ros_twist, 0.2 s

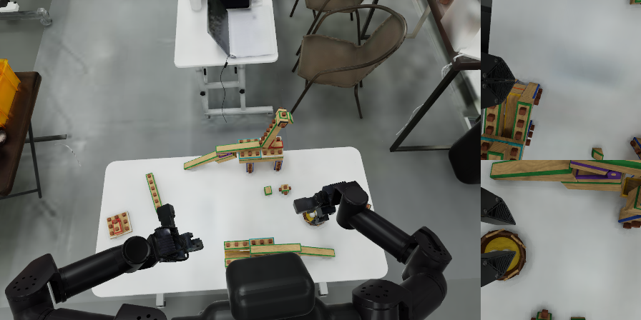R 403 -257 131, -1 13 -99, 98 19 2, 34. L 296 180 227, 16 -30 -94, 22 -92 33, 0. Camera 7 38 1464, 45 -2 -89, -7 -100 -1

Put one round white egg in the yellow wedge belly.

right_twist: {linear: {x: 0.054, y: -0.032, z: -0.066}, angular: {x: -0.19, y: 0.00, z: 0.06}}
right_gripper: {position: 0.032}
left_twist: {linear: {x: 0.012, y: 0.102, z: 0.003}, angular: {x: -0.09, y: -0.06, z: 0.12}}
left_gripper: {position: 0.000}
